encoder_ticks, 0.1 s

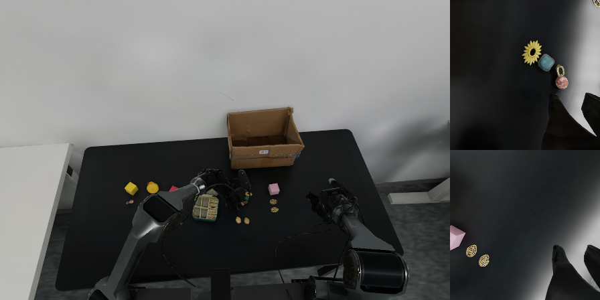R joints -7 81 -37 -16 40 56, 239 -369 139, 15 -21 -97, -79 -61 1, 26. L joints -38 138 -98 -30 42 56, 343 -84 37, -2 -40 -92, -97 -22 12, 27. Camera -80 -5 1050, 55 -4 -83, -5 -100 1
1964,2970,1627,1866,2506,2687,26,1617,3619,937,1709,2529,2686,27

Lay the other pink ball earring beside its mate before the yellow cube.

1964,2970,1627,1866,2506,2687,25,1614,3622,922,1713,2536,2681,28
